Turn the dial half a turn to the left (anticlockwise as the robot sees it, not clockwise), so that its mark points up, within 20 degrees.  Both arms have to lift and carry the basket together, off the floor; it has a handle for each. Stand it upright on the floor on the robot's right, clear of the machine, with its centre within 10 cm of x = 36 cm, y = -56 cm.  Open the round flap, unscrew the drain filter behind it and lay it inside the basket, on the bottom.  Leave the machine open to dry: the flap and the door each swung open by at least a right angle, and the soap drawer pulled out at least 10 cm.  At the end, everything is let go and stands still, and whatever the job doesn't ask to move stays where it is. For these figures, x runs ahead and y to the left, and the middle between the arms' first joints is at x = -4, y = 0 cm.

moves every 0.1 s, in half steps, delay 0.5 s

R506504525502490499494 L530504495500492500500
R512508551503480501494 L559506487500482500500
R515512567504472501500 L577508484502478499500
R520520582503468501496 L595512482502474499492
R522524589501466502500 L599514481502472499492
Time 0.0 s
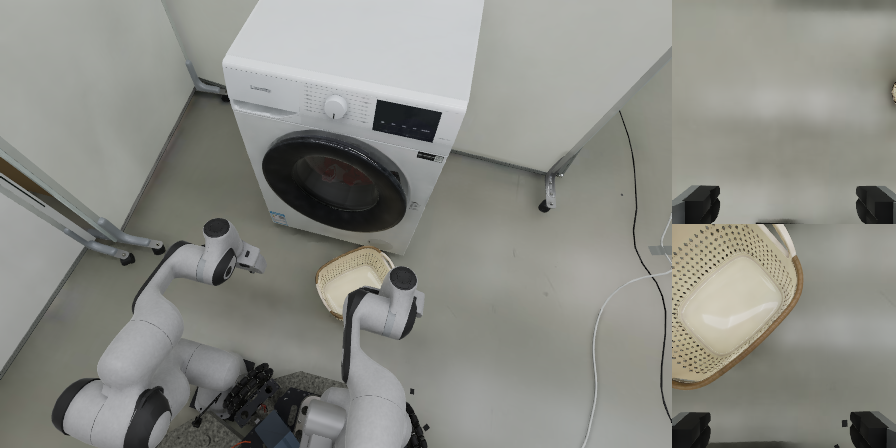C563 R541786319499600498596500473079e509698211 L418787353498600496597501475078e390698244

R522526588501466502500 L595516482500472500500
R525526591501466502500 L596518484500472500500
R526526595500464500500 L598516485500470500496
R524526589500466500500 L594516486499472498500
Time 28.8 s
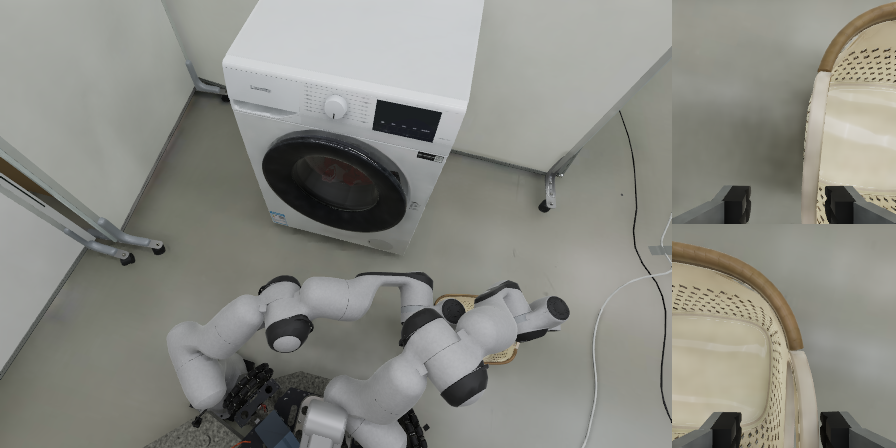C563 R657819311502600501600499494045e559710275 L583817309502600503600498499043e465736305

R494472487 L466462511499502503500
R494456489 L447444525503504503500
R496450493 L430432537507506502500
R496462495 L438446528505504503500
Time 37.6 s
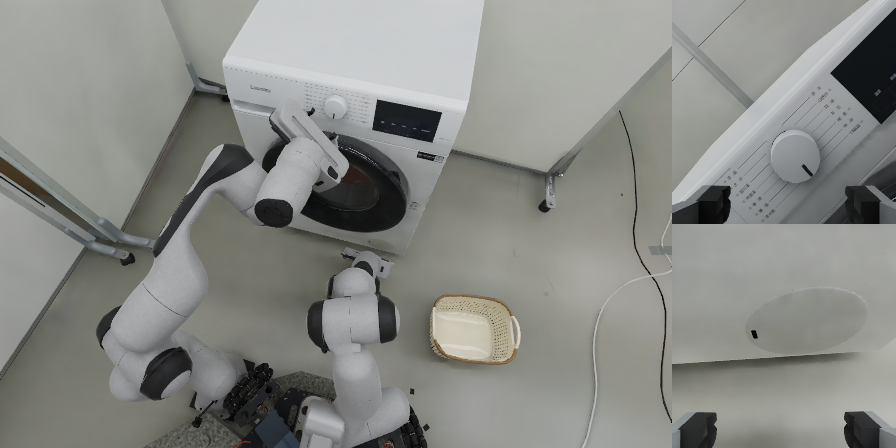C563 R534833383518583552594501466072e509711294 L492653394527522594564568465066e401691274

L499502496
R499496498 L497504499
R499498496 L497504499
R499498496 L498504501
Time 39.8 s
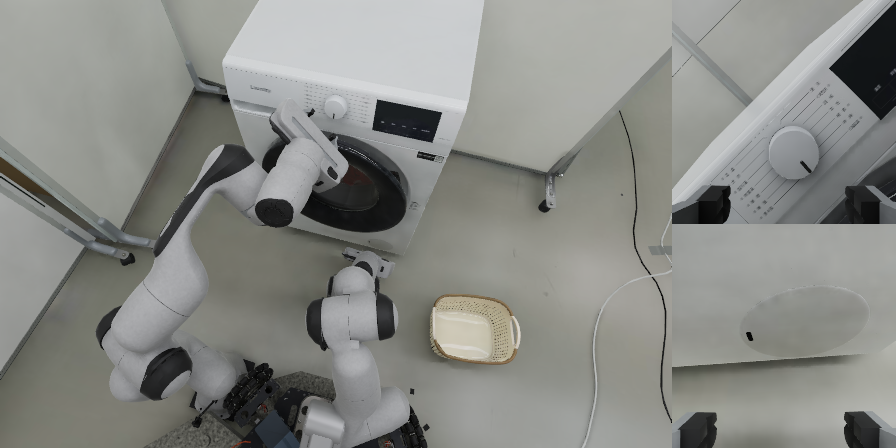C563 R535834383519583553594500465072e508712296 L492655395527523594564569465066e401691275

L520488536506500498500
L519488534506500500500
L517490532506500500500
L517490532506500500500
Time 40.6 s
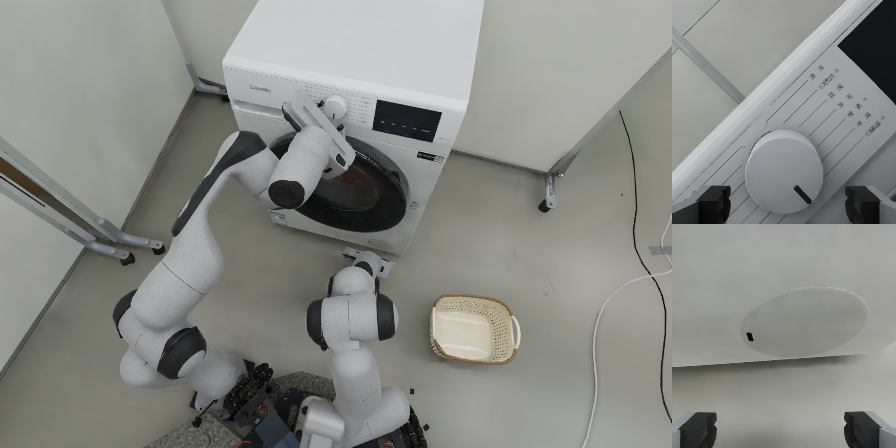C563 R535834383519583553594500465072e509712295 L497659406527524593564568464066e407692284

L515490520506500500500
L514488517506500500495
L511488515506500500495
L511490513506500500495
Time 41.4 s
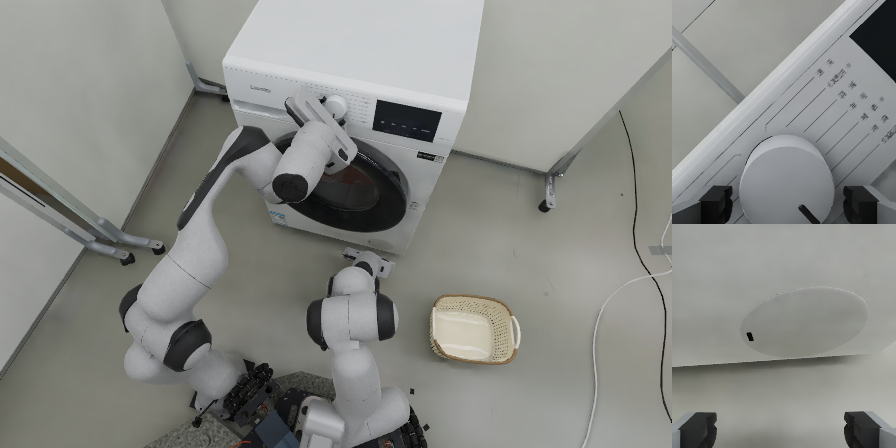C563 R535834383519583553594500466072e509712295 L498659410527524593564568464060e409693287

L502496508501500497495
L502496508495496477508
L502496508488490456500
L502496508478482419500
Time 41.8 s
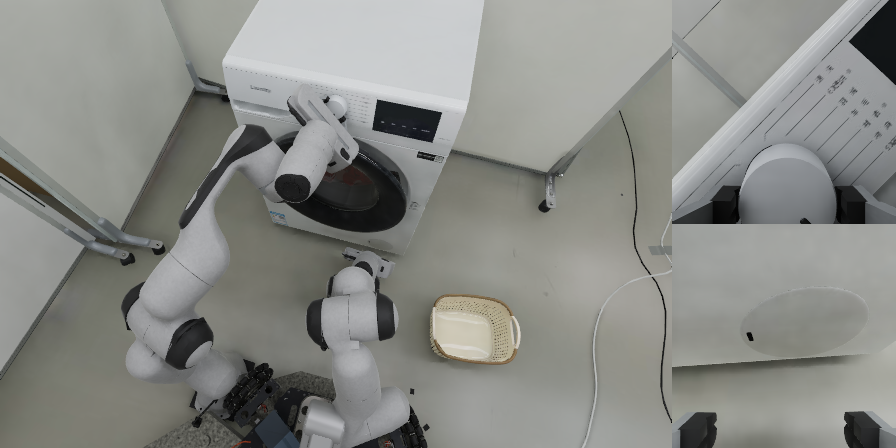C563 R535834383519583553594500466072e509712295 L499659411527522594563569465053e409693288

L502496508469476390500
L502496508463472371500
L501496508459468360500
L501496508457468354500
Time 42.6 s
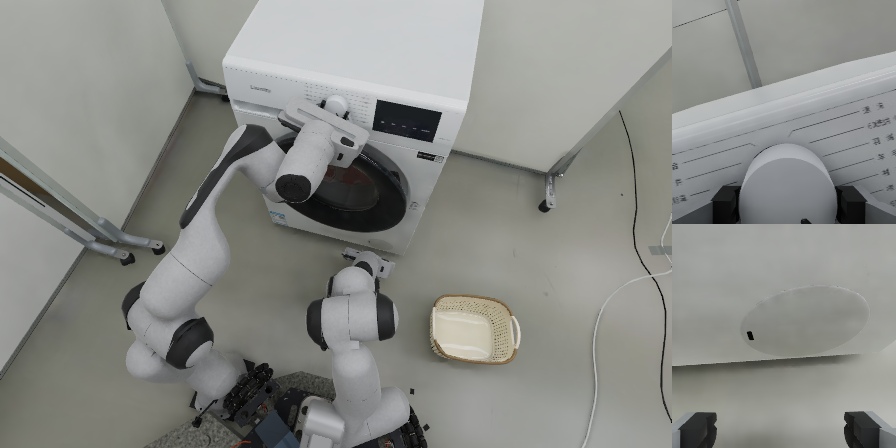C563 R535834383519583552594500466072e509712295 L500659411527522594593518469053e409693288

L497500509461470366500
L497500509459468360500
L496502508468476395500
L496502508467476391500
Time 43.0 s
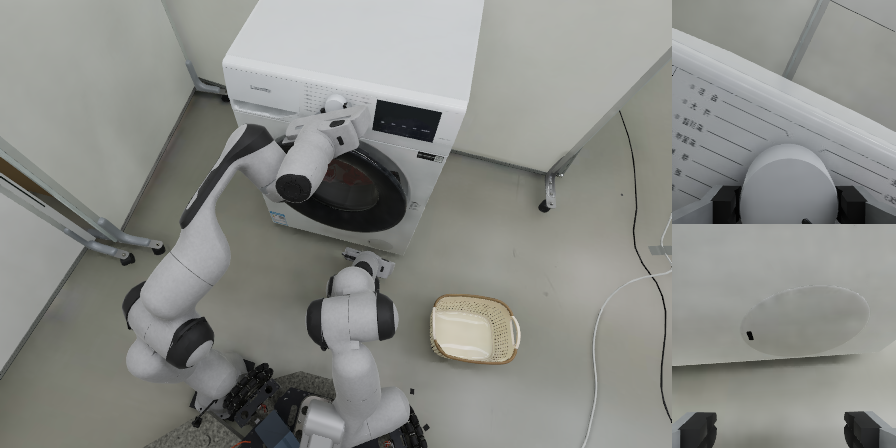C563 R535834383519583552594500465072e509712295 L500658411528522594586452485053e409693289

L498502507464474381500
L498504507459470366500
L498504507457468360500
L498504507469478398500
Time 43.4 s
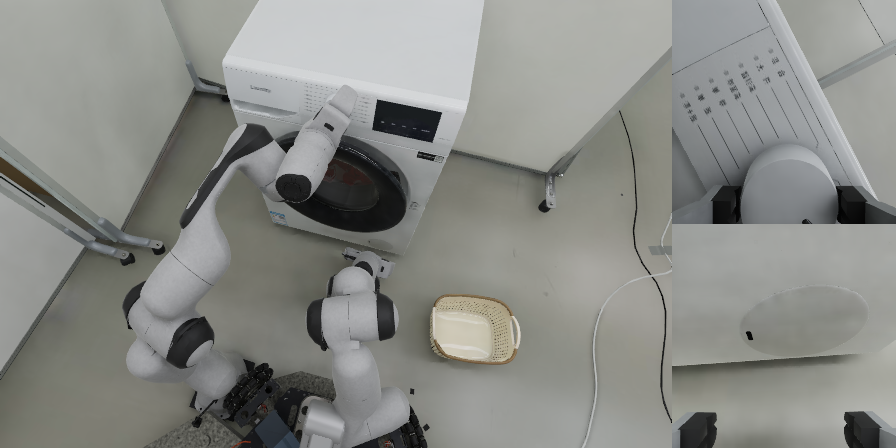C563 R535834383519583552594500465072e509712295 L500658411528521594542410508053e410693289

L500506506480486439500
L500506506491494471500
L500506506493496485500
L500506506496498493500
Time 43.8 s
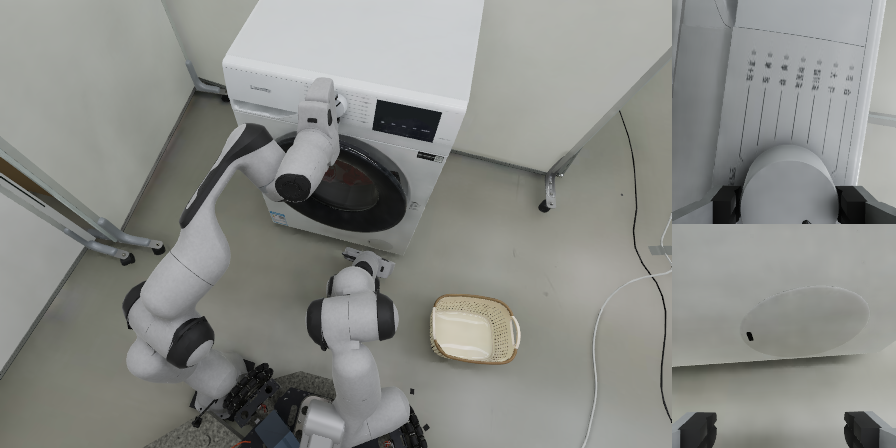C563 R535834383519583553594500465072e509712295 L500657411528521594482405526053e410693289

L500506506
L500506506
L500506506
L500506506
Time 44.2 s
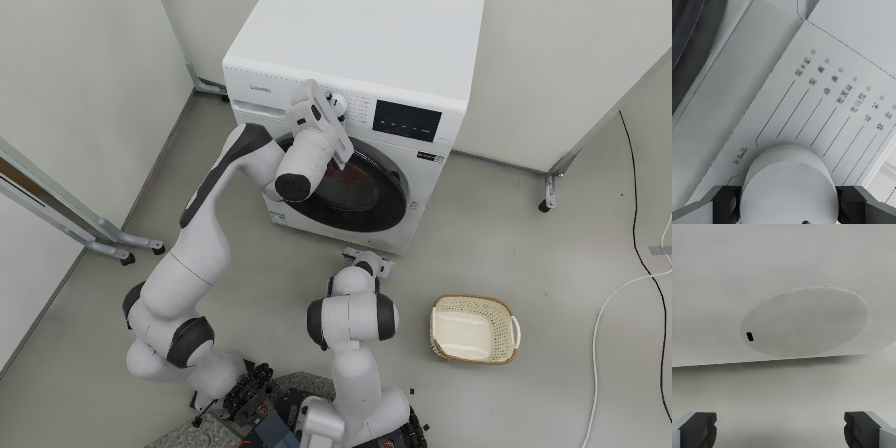C563 R535834383519583553594500465072e509712295 L500657411528521594451419532053e410693289

L500506506
L500506506
L500506506
L500506506
L500506506490494470500
L500506506482488445500
L500506506484490451500
L502506506490492468500
L502506506493496483520
L502506506495498491520
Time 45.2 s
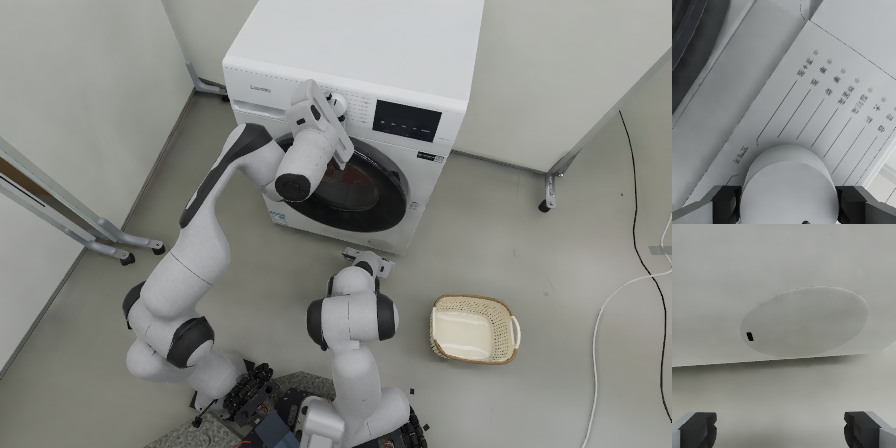C563 R535834383519583552594500465072e509712295 L500657411528521594449420533053e410693289

L501506504496500495513
L502504499
L501502496
L500500494
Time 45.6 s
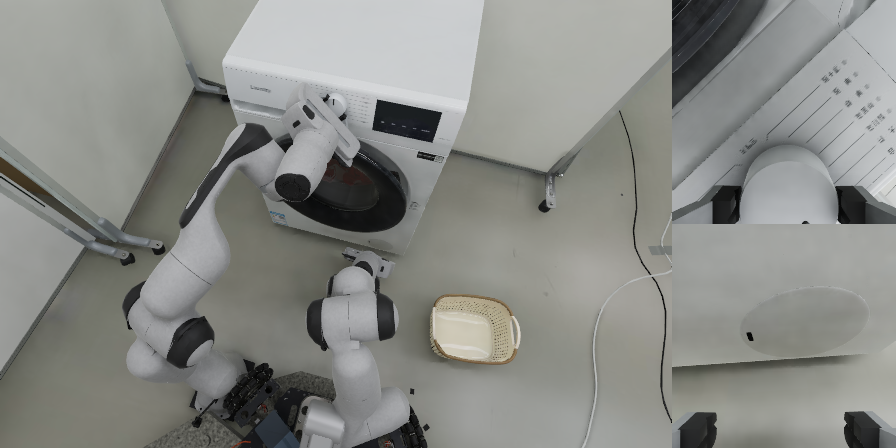C563 R535834383519583552594500465072e509712295 L499657411528520594433434534056e410693289

L500500494
L498500494
L497500497
L490496474
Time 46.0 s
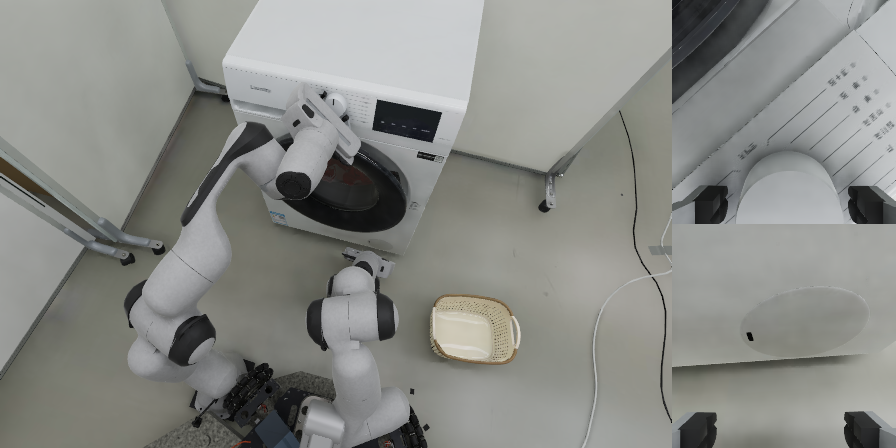C563 R535834383519583552594500465072e509712295 L499658413528521594431436535070e410693290

L483492455
L481490441
L481496447
L480502450
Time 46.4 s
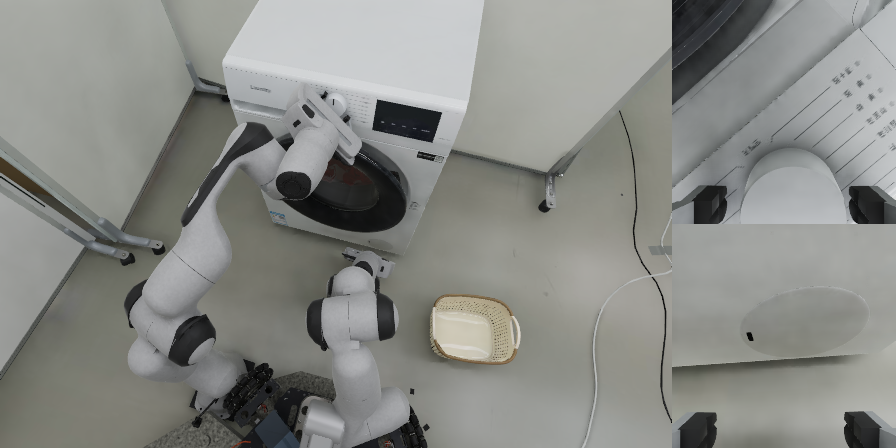C563 R535834383519583552594500465072e509712295 L500658412529521594431437535070e410693290

L480508458
L480512462497496505500
L481514466497496505500
L481514468497496503500
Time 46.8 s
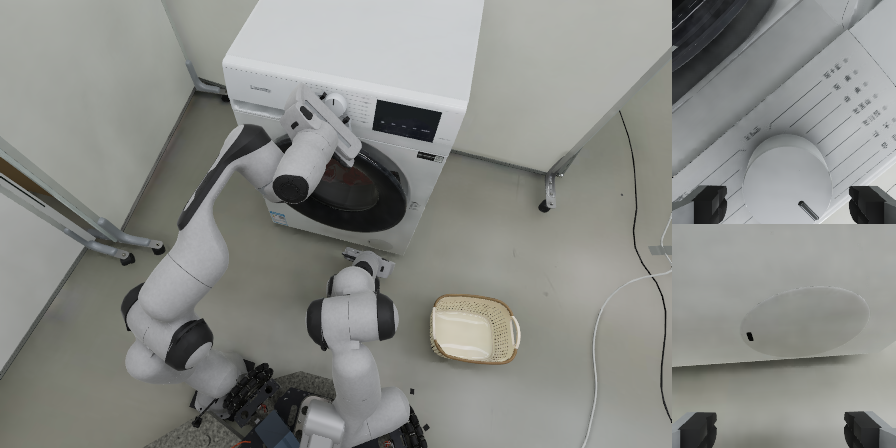C563 R535834383519583552594500465072e509712295 L499655408530520593430438535070e409693287

L482512470497496503500
L482512470497496503500
L484510469495496504500
L485512473495496504500
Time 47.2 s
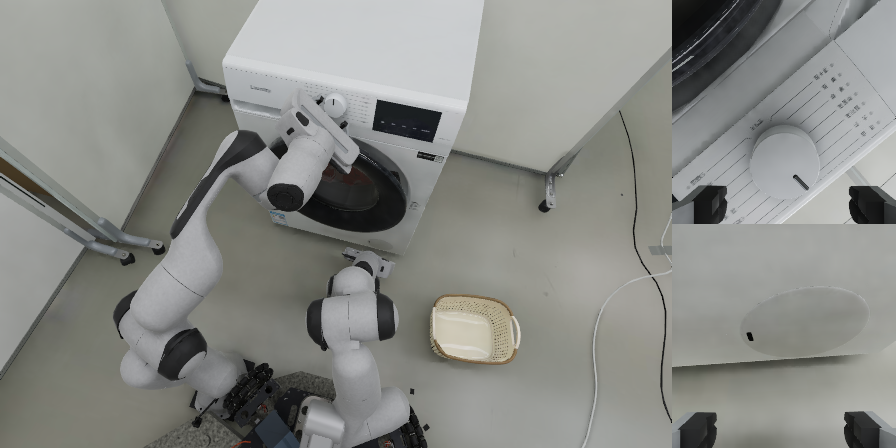C563 R535834383519583552594500465072e509712295 L498653403530519593430437535070e407692283

L487512479495496504500
L489514485497496503500
L490516489497496503500
L491516490
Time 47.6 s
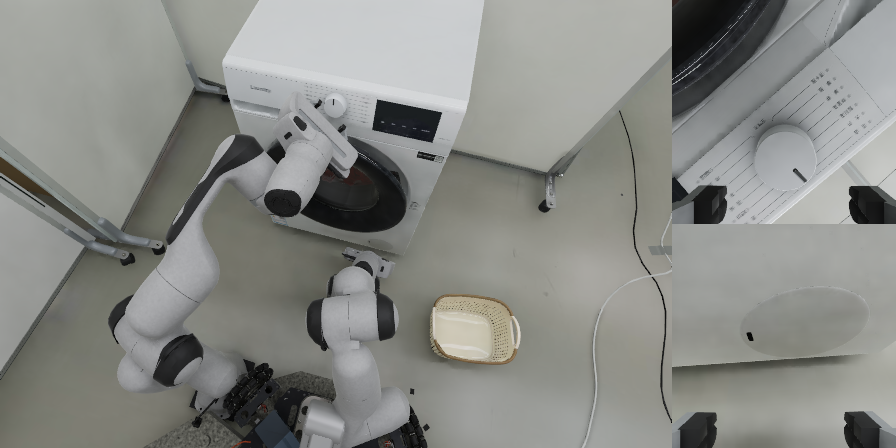C563 R535834383519583552594500465072e509712295 L497653400530519594431437535070e405692280

L491514492
L491510492
L494506494
L496504495
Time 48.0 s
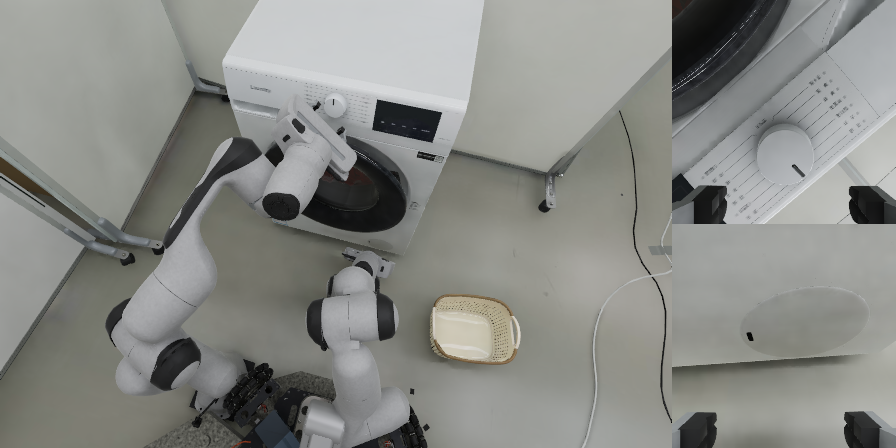C563 R535834383519583552594500465072e509712295 L496653398530519594431437535070e405692279

hold
hold
hold
L499498504
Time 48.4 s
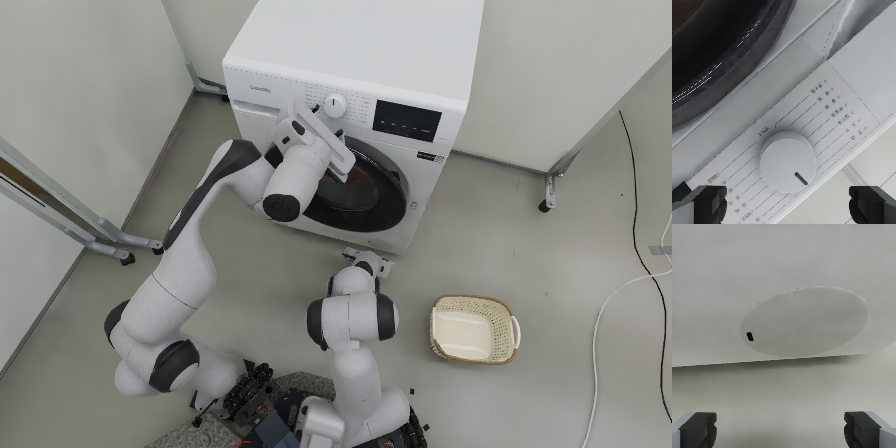C563 R535834383519583552594500465072e509712295 L495654398528521594431436535070e404691278

L501498504
L501498504
L503498501
L503498501
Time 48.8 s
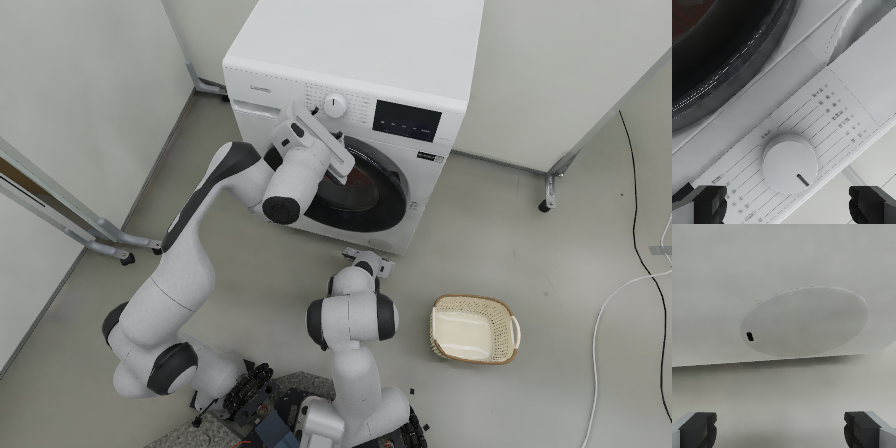C563 R535834383519583552594500465072e509712295 L495655397528521594431437535070e403691277

hold
hold
L475510508500500487495
L448522515502500474495
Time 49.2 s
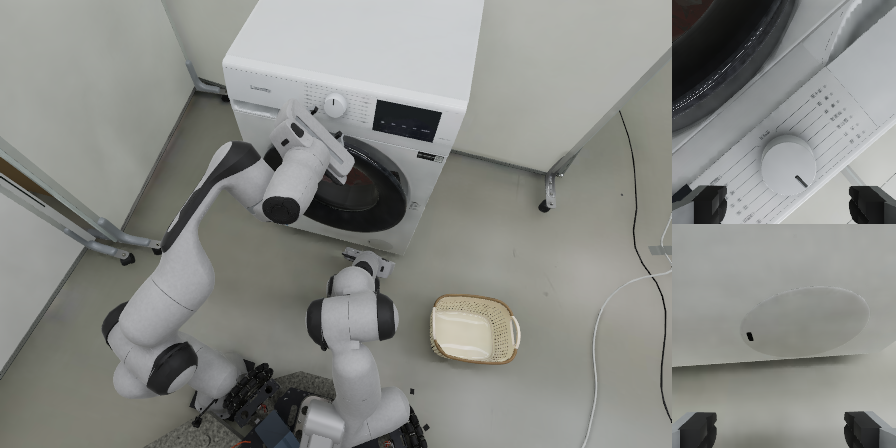C563 R535834383519583552594500465072e509712295 L495655397528521594431436535070e403691277

L440526515503500470495
L423534514504500465495
L415538509505498463495
L423536502506498467495
L418538501505498465495e511504436
L414540500505500463495e542508428
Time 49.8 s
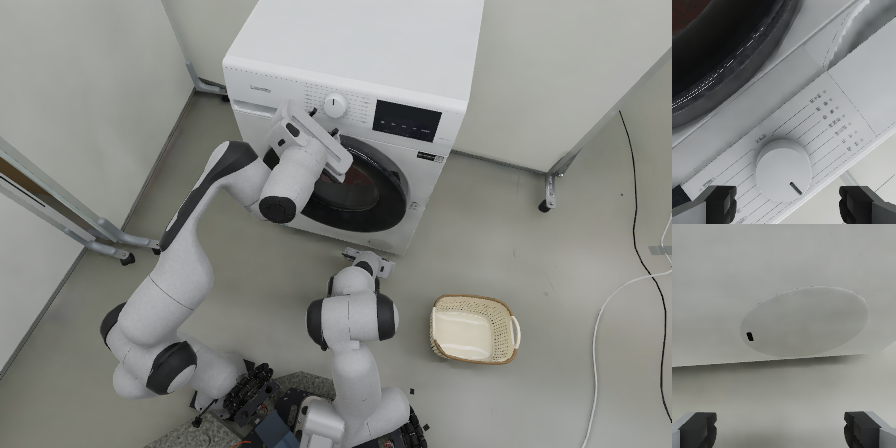C563 R535834383519583552594500465072e509712295 L492656399529519594427441534061e402691276

L422536500504500465495
L415542504503496463495
L413542505502496461495
L427536502503496463495
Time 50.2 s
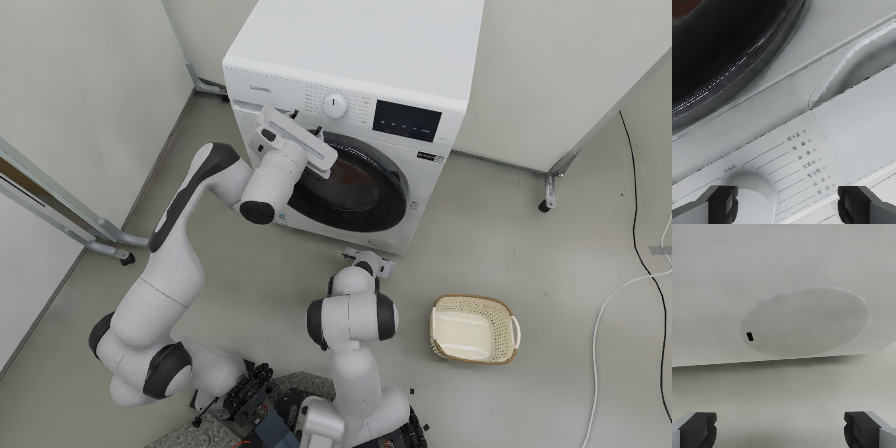C563 R535834383519583552594500465072e509712295 L482660403530512595417454532048e400691272

L422534506503496463495
L423530510504496465495
L424526512504496465495
L442518508502496474495
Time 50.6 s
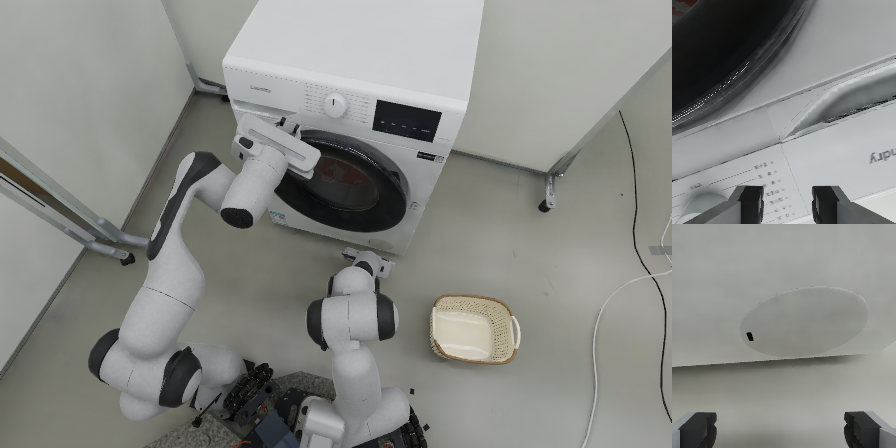C563 R535834383519583552594500465072e509712295 L471665405532505595411468532035e404692266

L451514510503496478495
L459508509502498480495
L459506509504498480495e489498506
L461504510503498482500e482496508
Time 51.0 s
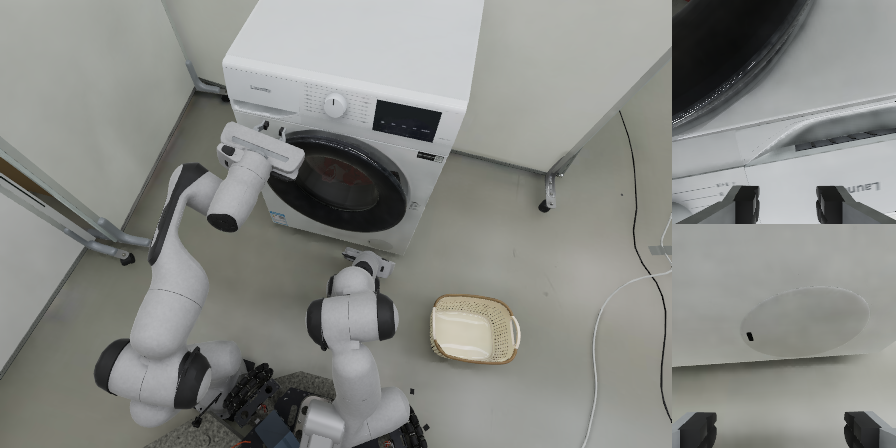C563 R535834383519583552594500466072e509712295 L460669407532499595407482531022e408693263

L466506511505498488495
L473508513504500494495
L475506512505500496495
L473504513505498496495
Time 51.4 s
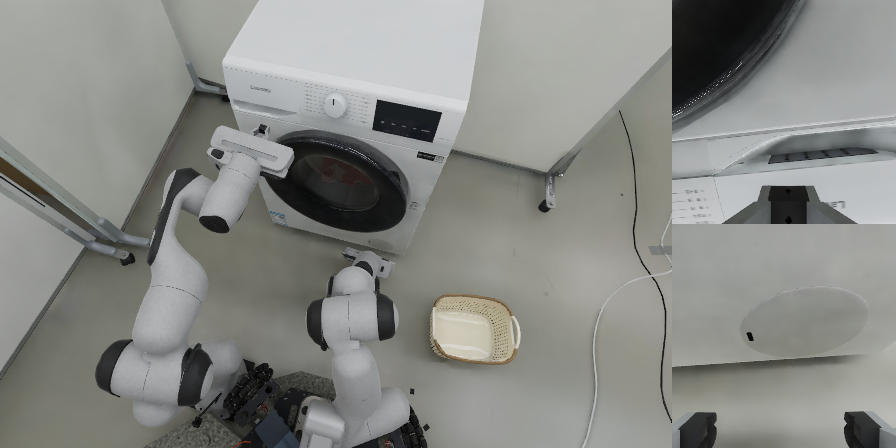C563 R535834383519583552594500466072e509712295 L453672409530495595405491530007e409693264

L475502512505498496500
L478502511505498496500e480496515
L483500507506500498500e481496512
L491502505506500500508
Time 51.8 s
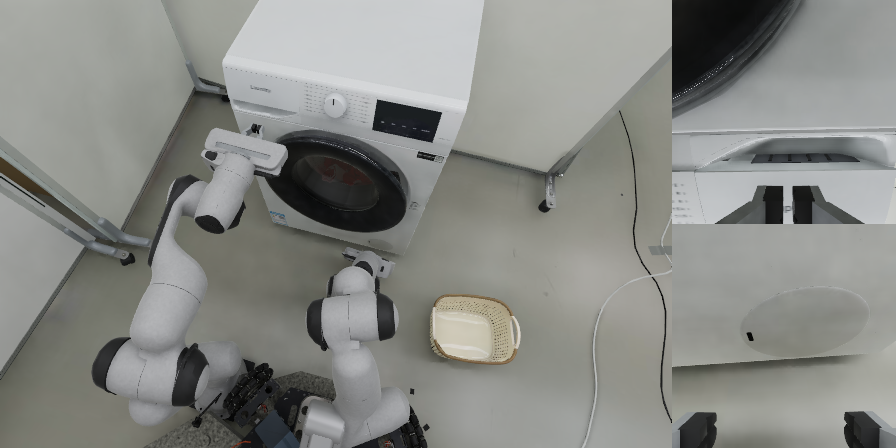C563 R535834383519583552594500466072e509712295 L449673410529494595404499529003e407693265

L493502504
L489500506505498503500
L489498504
L490500503
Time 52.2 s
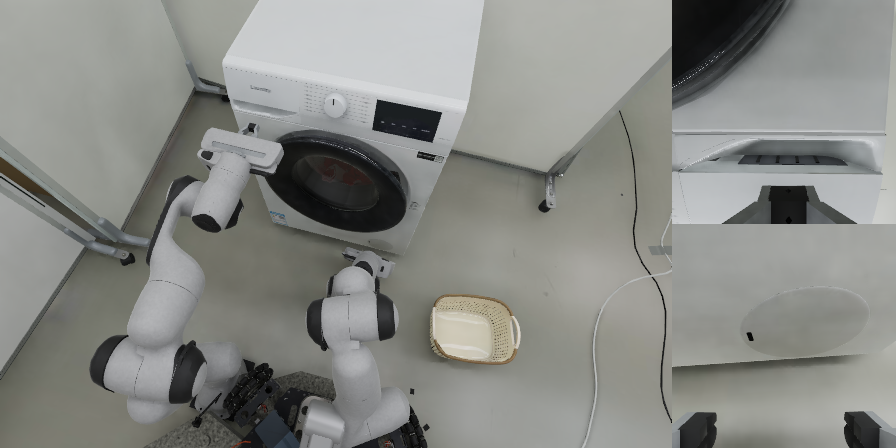C563 R535834383519583552594500466072e509712295 L446673411529493596404501529000e406692266

L494500502
hold
hold
hold
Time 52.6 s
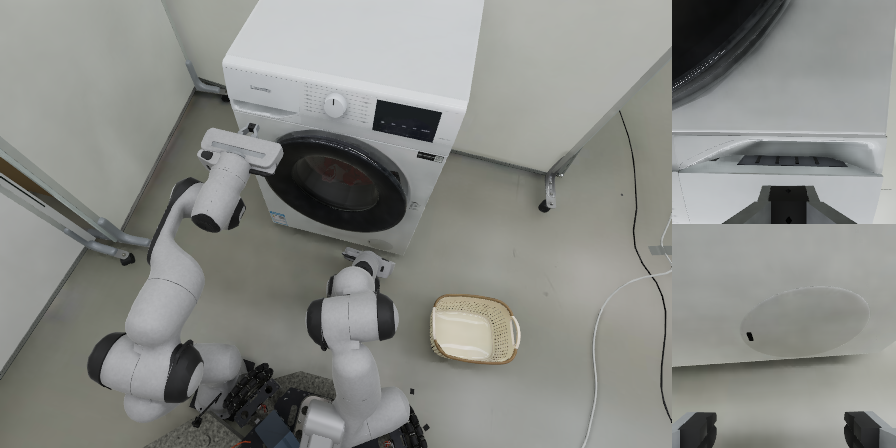C563 R535834383519583552594500466072e509712295 L446674412529492595404501529000e404692266

hold
L509500520506500498500
L513500542511500496500
L519502559513498496500
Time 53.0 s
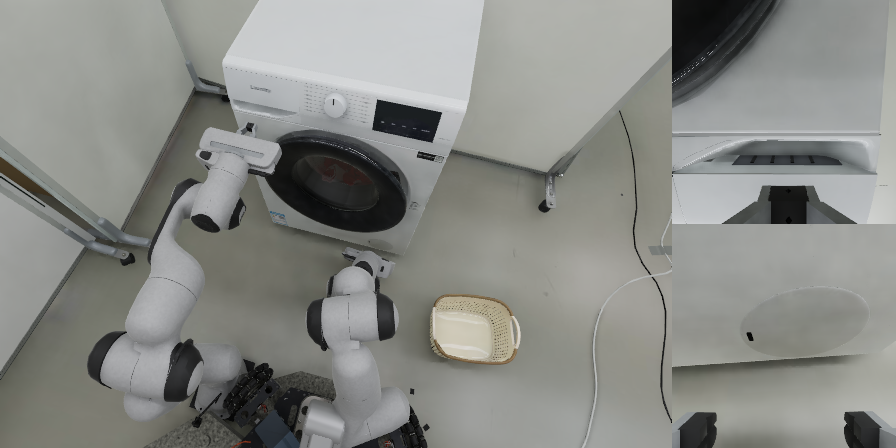C563 R535834383519583552594500466072e509712295 L445674412529491595404500529000e404692267

L520498575513498496500
L518492576511498496500
L514484571510500497500
L512478563505500496500
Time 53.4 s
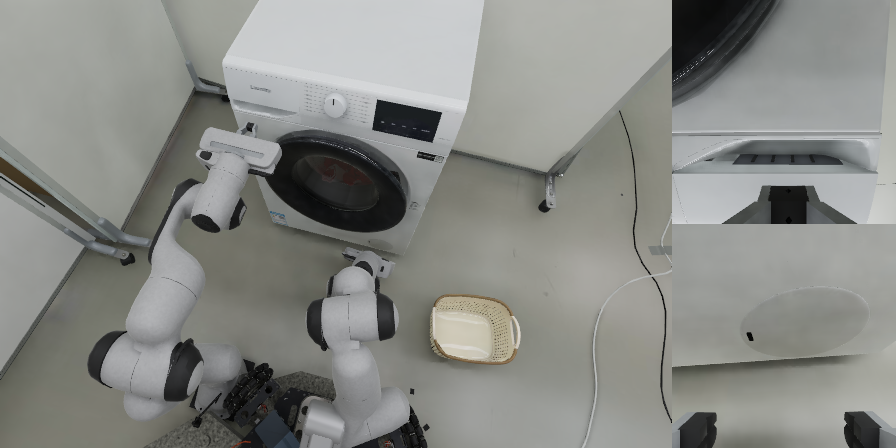C563 R535834383519583552594500466072e509712295 L446674412529490595404500529000e405692268

L511476560
L508474544
L505476530
L500476521
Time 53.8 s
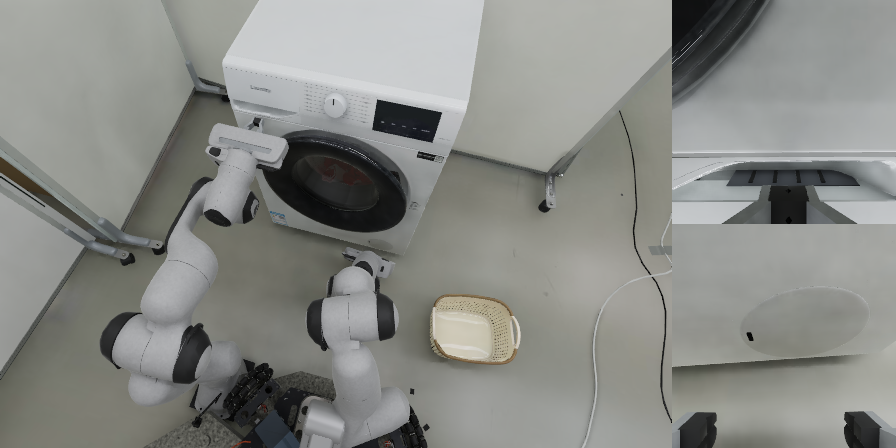C563 R535834383519583552594500466072e509712295 L449676420528485595404500528000e407692277

L498476513
L497478511
L499478509
L499480511
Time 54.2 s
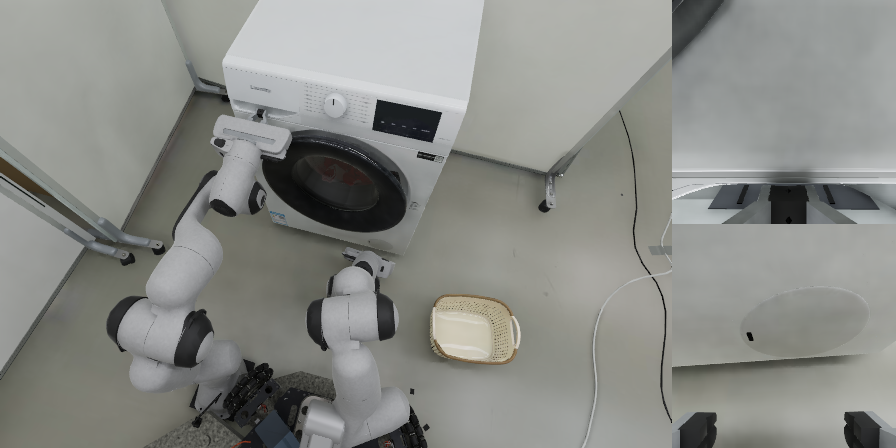C563 R535834383519583552594500466072e509712295 L450675426527483595404500528000e407692284

L499480511
L499482511
L499482511
L499482511
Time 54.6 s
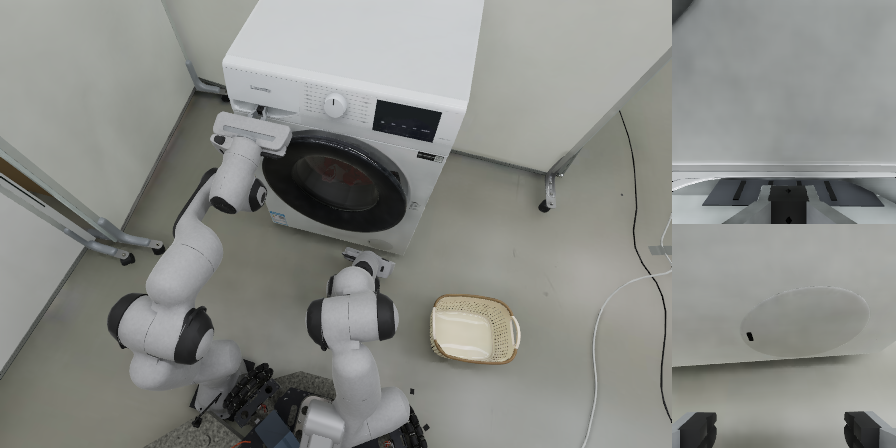C563 R535834383519583552594500466072e509712295 L450673427527482594404501528000e407692286

L499480511
L496480501
L494480494
L489482472
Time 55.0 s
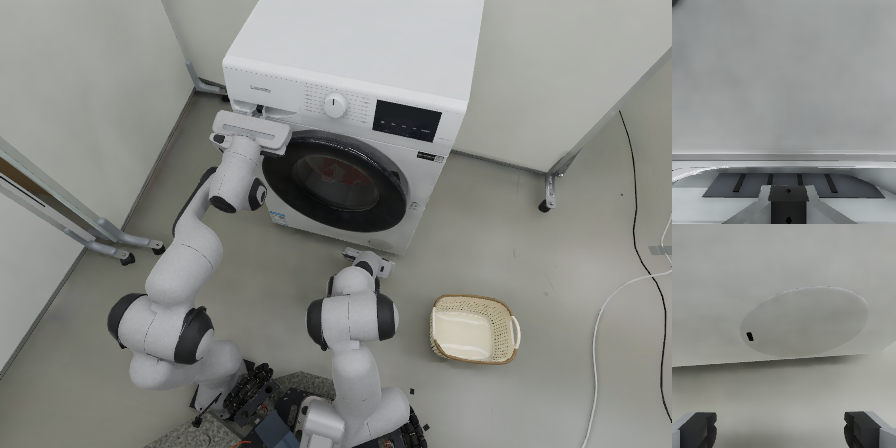C563 R535834383519583552594500466072e509712295 L450672427527481594404501528000e407692286

L483482453
L476482432
L471484417496500501500
L471484409
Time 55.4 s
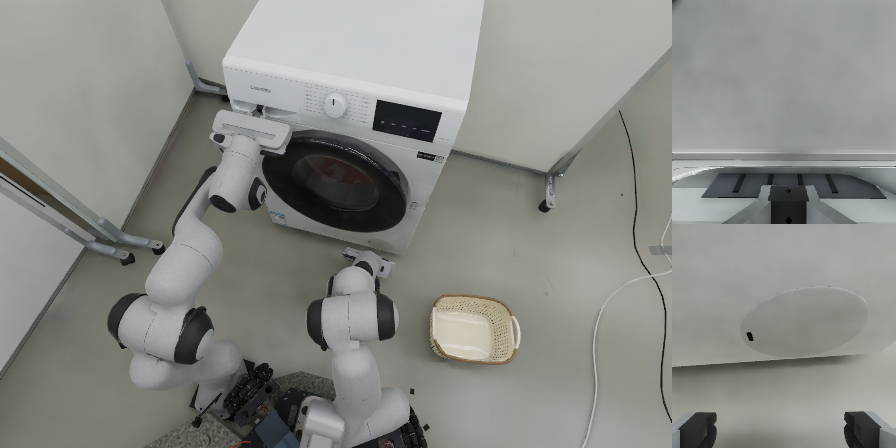C563 R535834383519583552594500466072e509712295 L450672427527482594404500528000e407692285

L469484405
L469484403495498497500
L469484403495498497500
L467486404493498498500e474512393
L467486404e468514395
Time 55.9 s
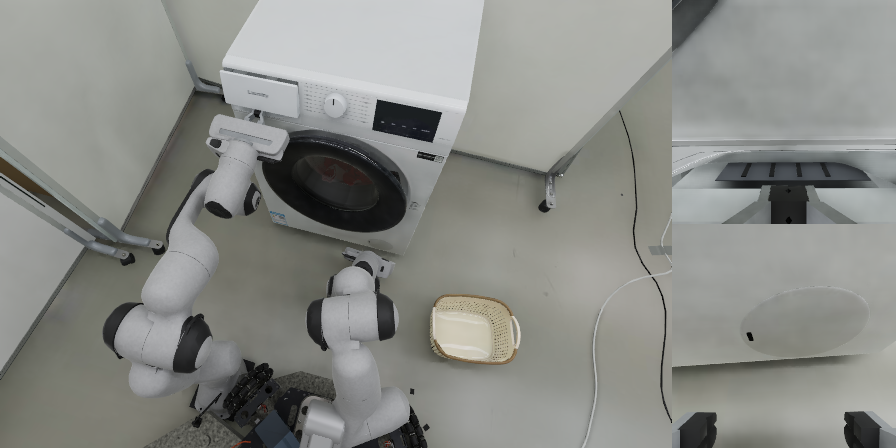C563 R535834383519583552594500466072e509712295 L449672421528482594404499529000e407692280

L468486407
L471486415
L474486426
L478486446
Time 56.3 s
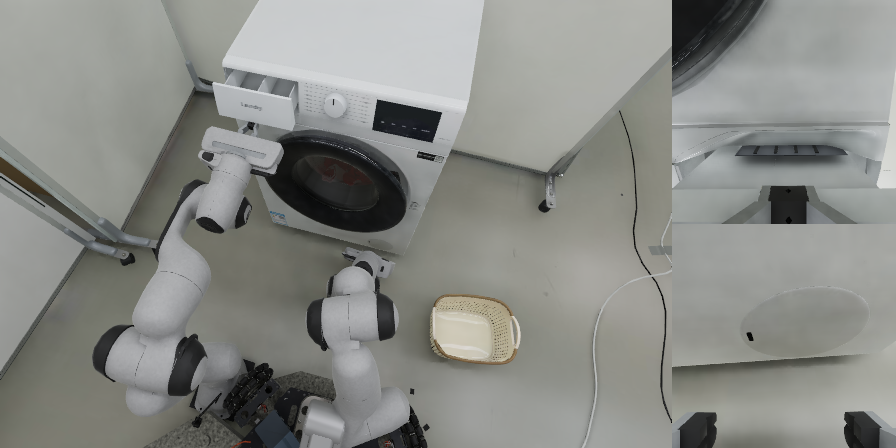C563 R535834383519583552594500466072e509712295 L446672411528483594404499529000e405692268

L484486463
L488496476496498501500
L491504484494498502500
L492510488492498501500
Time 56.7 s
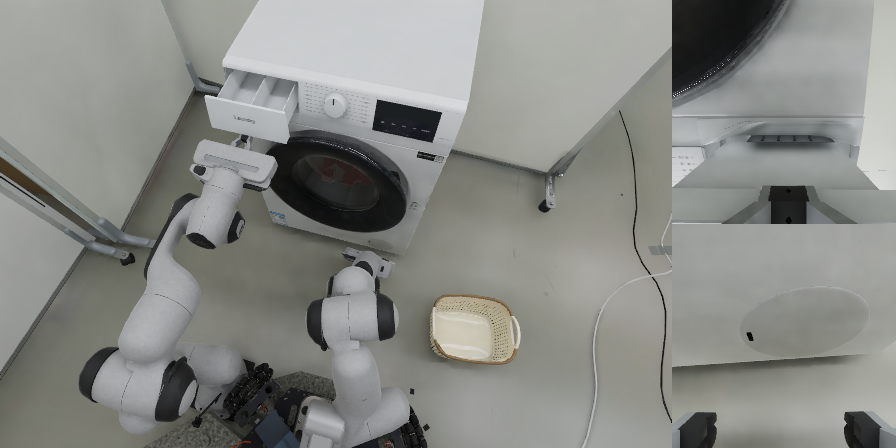C563 R535834383519583552594500466072e509712295 L443672401529484595404500529000e402693258

L494510489492498502500
L497516490492498502500
L497518490490500503500
L498522492490500503500
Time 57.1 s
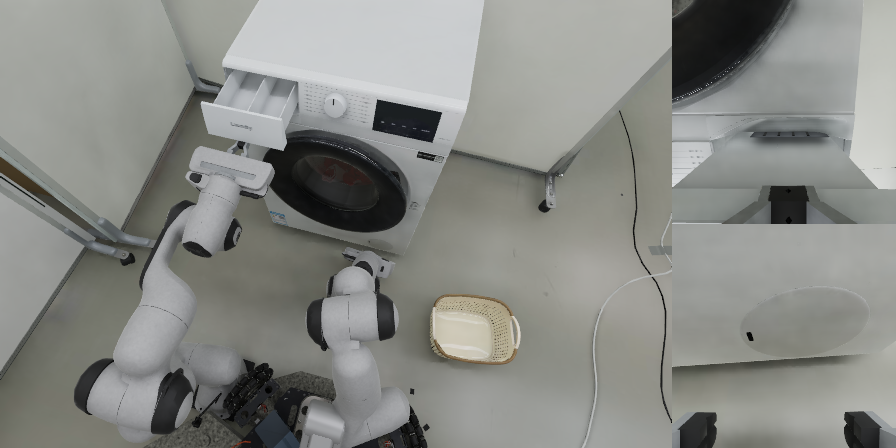C563 R535834383519583552594500466072e509712295 L442672396528485595404500529000e400694253

L499522492490500503500
L499518492492500502500
L499512490492498502500
L499506490494498502500
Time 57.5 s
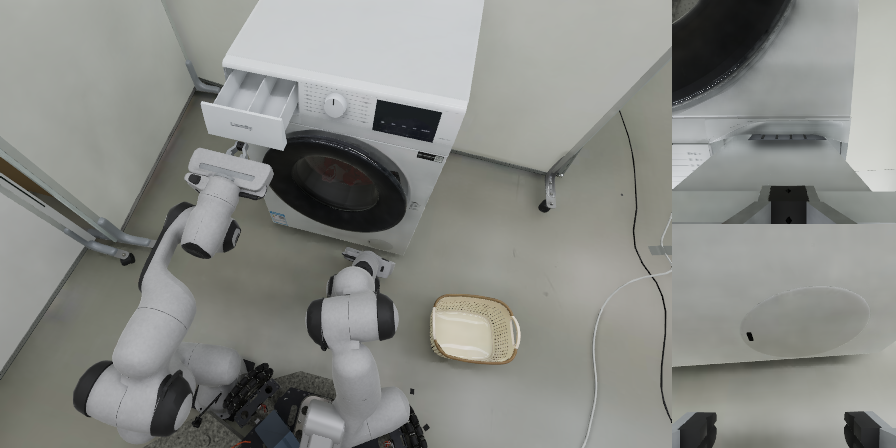C563 R535834383519583552594500466072e509712295 L441674396528486595404500528000e400695252

L499502490
L499502490
L499502492
L499502492
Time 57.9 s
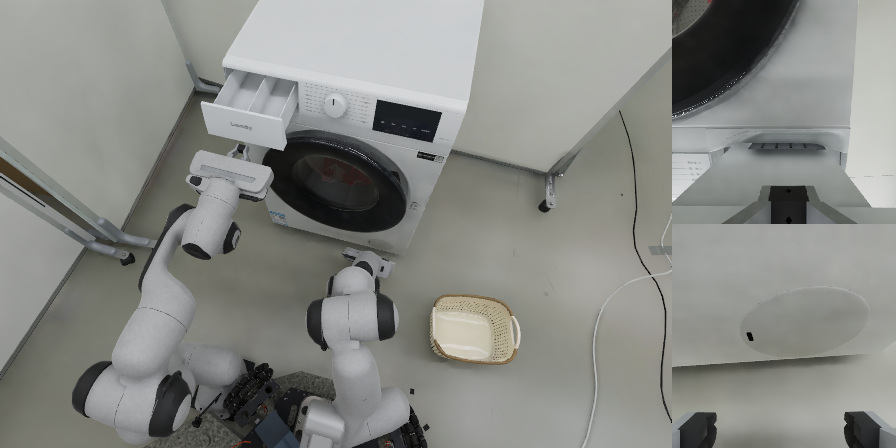C563 R535834383519583552594500466072e509712295 L441676396528488595404501529000e400695252

L500502494
hold
hold
L497500503
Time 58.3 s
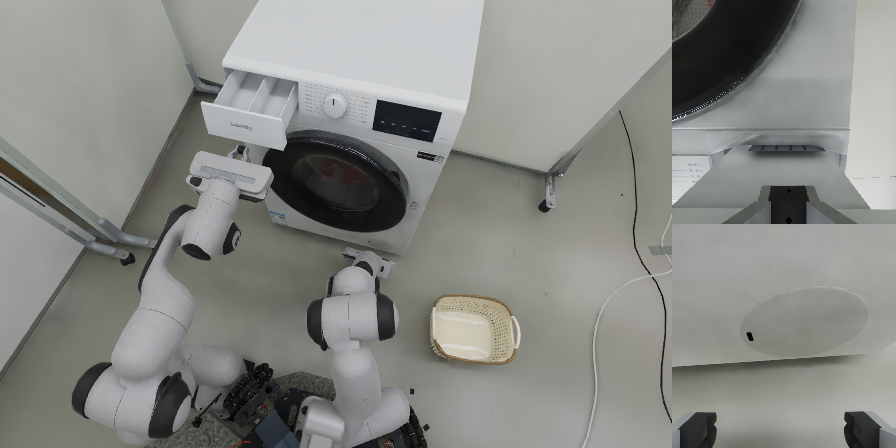C563 R535834383519583552594500466072e509712295 L441677396528489595404500528000e400695251

L497500505
hold
hold
hold
